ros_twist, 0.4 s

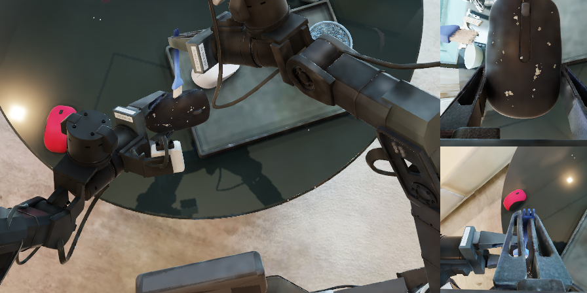R 442 -9 319, 43 74 -52, 52 -67 -53, 6. L 372 37 206, 55 -67 -50, -66 1 -75, 62. Camera 100 -3 1081, 22 -4 -97, -20 -98 0

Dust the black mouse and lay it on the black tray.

right_twist: {linear: {x: 0.000, y: -0.014, z: -0.041}, angular: {x: 0.04, y: 0.06, z: -0.02}}
right_gripper: {position: 0.000}
left_twist: {linear: {x: -0.001, y: 0.001, z: 0.001}, angular: {x: 0.27, y: -0.35, z: -0.25}}
left_gripper: {position: 0.021}
